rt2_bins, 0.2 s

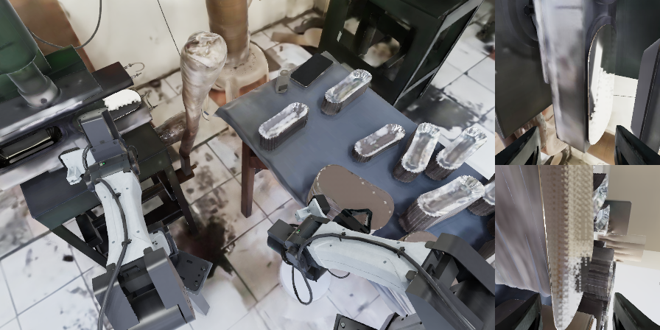R 219 -136 127, 83 -46 -32, 28 -15 95, 51. L 181 484 169, 47 69 -55, 32 45 83, 50. Camera -120 1 790, 49 19 -85, 36 -93 0

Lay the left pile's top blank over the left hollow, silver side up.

0 131 127 128 128 128 127 175 128 128 128 128 128 128 125
